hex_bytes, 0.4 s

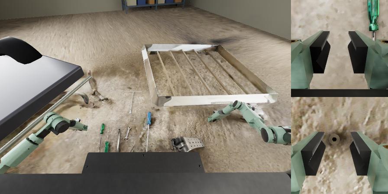R 610 934 562, -1 98 21, 100 -1 8, 31. L -451 811 409, 0 95 30, 100 0 0, 22. Base. Camera 957, 1 74 67, 100 -1 0

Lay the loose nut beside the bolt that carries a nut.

7FF7F583C8027FD808F85800800800800800800AE5800800800
